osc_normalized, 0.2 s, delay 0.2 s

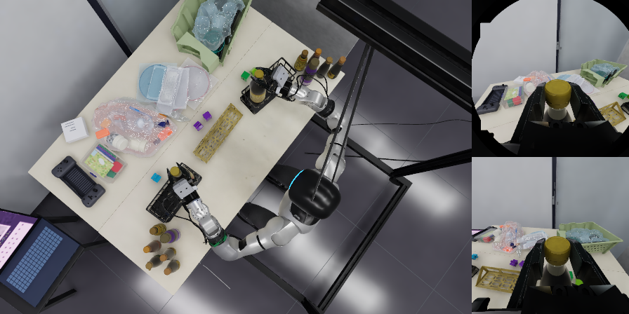R 401 -240 282, 98 18 -5, 18 -98 -1, 33. L 414 195 279, 95 -32 -5, -32 -95 2, 32. Camera 157 174 1410, 10 -12 -99, -78 -62 0

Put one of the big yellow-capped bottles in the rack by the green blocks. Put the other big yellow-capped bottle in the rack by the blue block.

[0.003, -0.005, -0.002, -0.001, 0.000, 0.003, 1.00, -0.001, -0.001, -0.002, 0.004, -0.003, 0.001, 1.00]
